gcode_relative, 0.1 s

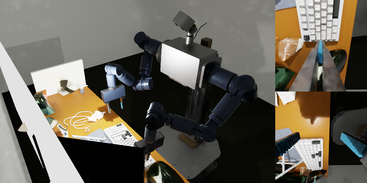R 443 -273 110, 3 20 -98, -99 14 0, 92. L 562 189 108, -1 -10 -99, -99 13 0, 0. Base. Head -22 51. Camera 1148 817 1141, -53 -64 -56, -77 64 0

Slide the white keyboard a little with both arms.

T1 G91 G1 X0.0 Y0.0 Z0.0 A0.0 B0.0 C0.0 S91.4
M100 (base) 4.7 1.8 0.1
